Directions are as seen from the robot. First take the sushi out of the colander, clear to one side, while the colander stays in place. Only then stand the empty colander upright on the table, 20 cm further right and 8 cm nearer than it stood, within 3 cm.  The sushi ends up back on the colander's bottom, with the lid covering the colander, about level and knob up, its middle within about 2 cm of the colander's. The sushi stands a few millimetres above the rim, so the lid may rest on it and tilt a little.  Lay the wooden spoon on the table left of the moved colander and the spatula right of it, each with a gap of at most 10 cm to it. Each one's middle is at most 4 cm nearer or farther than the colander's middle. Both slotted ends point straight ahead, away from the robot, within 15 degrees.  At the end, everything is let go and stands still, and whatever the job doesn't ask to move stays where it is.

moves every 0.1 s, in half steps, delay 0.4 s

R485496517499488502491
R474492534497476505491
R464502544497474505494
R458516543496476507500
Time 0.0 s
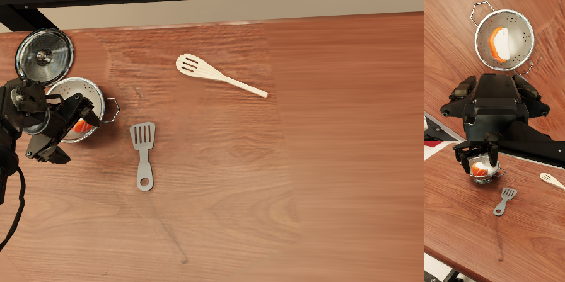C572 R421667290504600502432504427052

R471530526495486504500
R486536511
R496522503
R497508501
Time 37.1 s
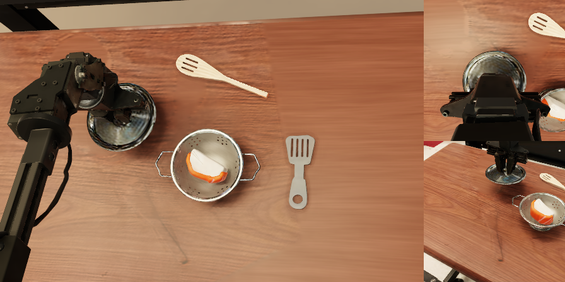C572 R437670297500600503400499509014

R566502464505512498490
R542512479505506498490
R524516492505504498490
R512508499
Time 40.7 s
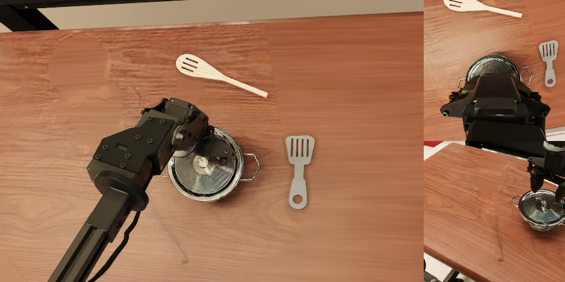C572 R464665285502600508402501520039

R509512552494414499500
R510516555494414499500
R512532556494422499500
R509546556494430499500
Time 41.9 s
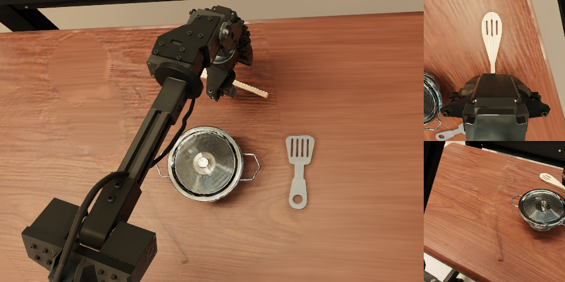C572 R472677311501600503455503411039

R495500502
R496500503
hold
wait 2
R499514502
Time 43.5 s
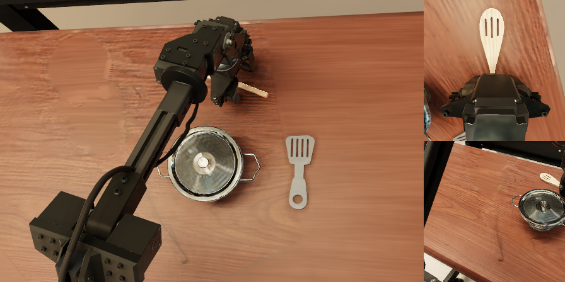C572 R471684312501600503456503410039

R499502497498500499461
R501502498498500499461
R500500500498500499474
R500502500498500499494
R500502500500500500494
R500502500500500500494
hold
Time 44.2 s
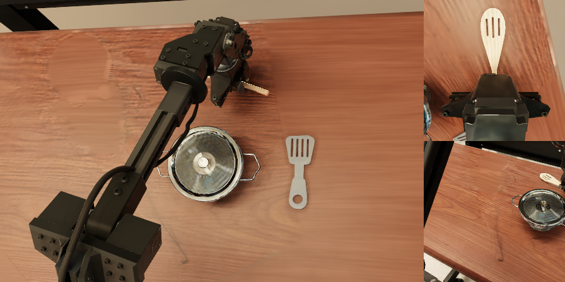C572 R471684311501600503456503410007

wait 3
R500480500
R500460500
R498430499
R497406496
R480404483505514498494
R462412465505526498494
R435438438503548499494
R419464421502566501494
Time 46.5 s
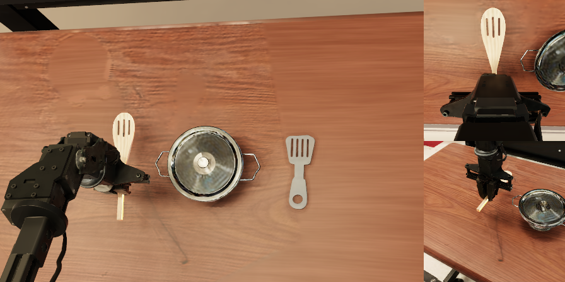C572 R435673274500600500400500503007

R498514499
hold
R499496502
R499496502
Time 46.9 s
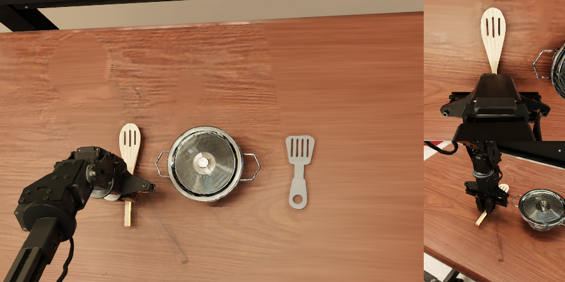C572 R434682273500600501400500502007

R499496502
hold
hold
R500498500500502500540
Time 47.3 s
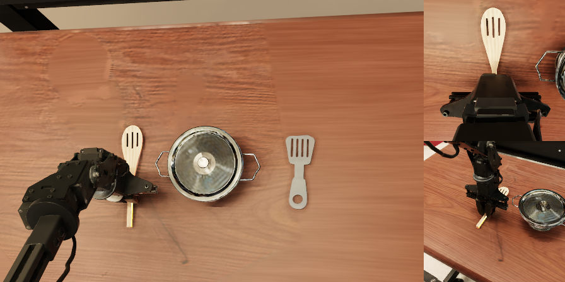C572 R434684273500600501400500503007

R500498500500502500540
R500480500500500500536
R500460500500500500517
R502436492500500500505
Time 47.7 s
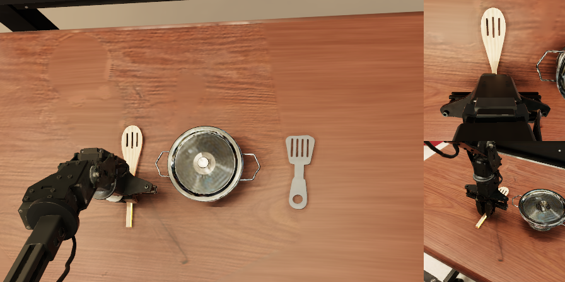C572 R434684273500600501400500503011

R506418485
R514422473
R519436458
R520454452504502497500
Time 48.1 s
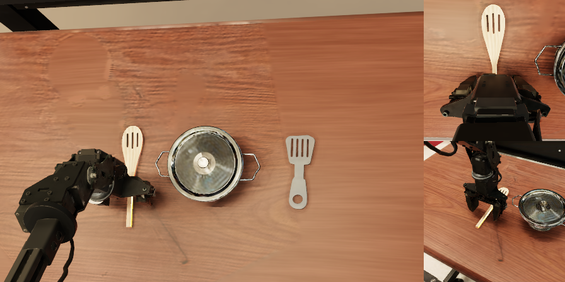C572 R434680271499600498400500503051

R522468453
R520480461
R518484469
R514492482
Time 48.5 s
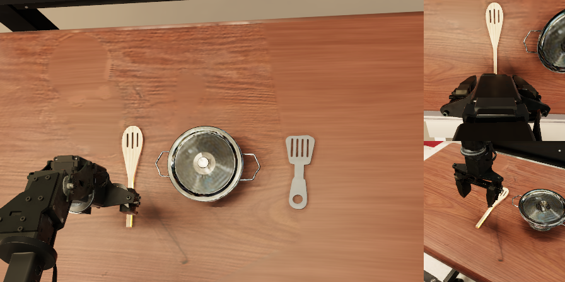C572 R434667267498600501400498503051

R509496491
R507498495
R506498496
R506498496
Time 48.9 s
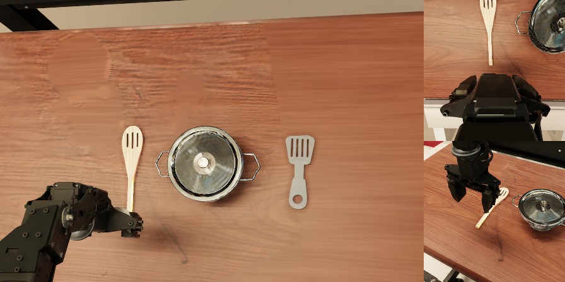C572 R437663260498600502400498504051

R507498495
R504498497
hold
hold
hold
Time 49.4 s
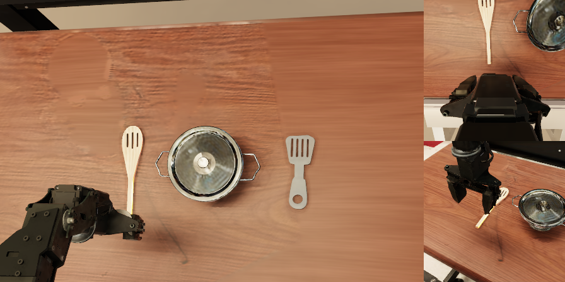C572 R437663260499600502400499504051

hold
hold
hold
hold
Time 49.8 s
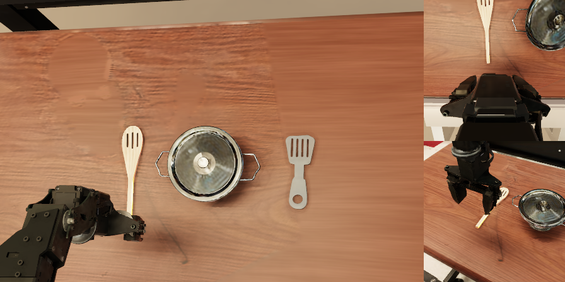C572 R437663259499600501400499504051

hold
hold
hold
hold
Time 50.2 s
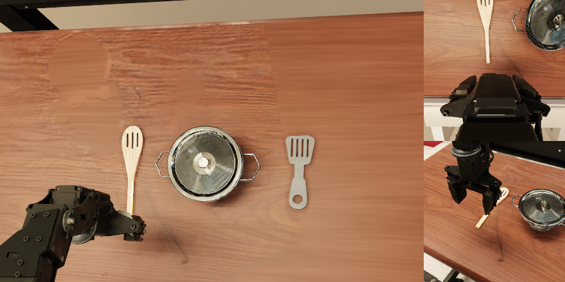C572 R437663259500600501400500504051

hold
hold
hold
hold
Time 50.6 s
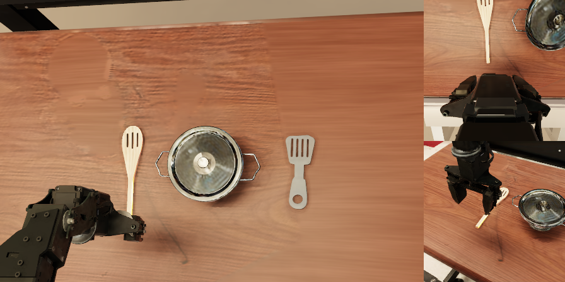C572 R437663259500600501400500504051

done
